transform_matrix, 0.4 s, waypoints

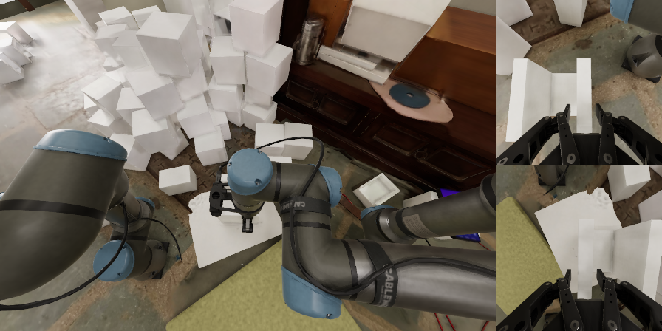R 155 28 274, 0 5 -100, 100 2 0, 56. L 144 705 121, 12 -23 -97, -88 -47 0, 55. Camera 33 9 829, 47 4 -88, 4 -100 -2
right matrix: -0.017 1.000 -0.001 0.155 0.999 0.017 0.051 0.028 0.051 -0.001 -0.999 0.274; gripper: 0.056
left matrix: 0.456 -0.881 0.122 0.144 -0.850 -0.472 -0.232 0.705 0.262 0.002 -0.965 0.121; gripper: 0.055

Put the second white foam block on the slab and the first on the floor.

right matrix: -0.017 1.000 -0.002 0.158 0.998 0.018 0.058 0.013 0.058 -0.001 -0.998 0.338; gripper: 0.055
left matrix: 0.457 -0.881 0.122 0.145 -0.851 -0.473 -0.230 0.718 0.260 0.001 -0.966 0.183
